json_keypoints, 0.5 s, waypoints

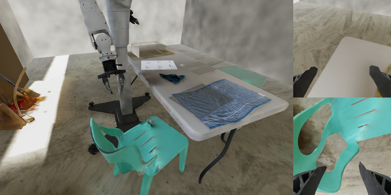R -160 -601 84, 9 -49 -86, 99 8 6, 55. L 284 578 296, 75 35 -56, 43 -90 1, 82. Camera -218 -1270 471, 27 79 -55, 95 -32 0
{"right": {"points": [-171.0, -541.6, 188.0, -197.1, -603.9, 82.1, -122.9, -597.7, 86.4]}, "left": {"points": [193.6, 536.2, 363.3, 305.8, 531.8, 296.9, 262.1, 624.1, 295.5]}}

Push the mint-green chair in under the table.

{"right": {"points": [-312.9, -618.0, 163.9, -344.0, -693.1, 67.9, -269.0, -696.4, 75.9]}, "left": {"points": [193.7, 536.3, 363.5, 305.8, 531.7, 297.1, 262.2, 624.1, 295.8]}}
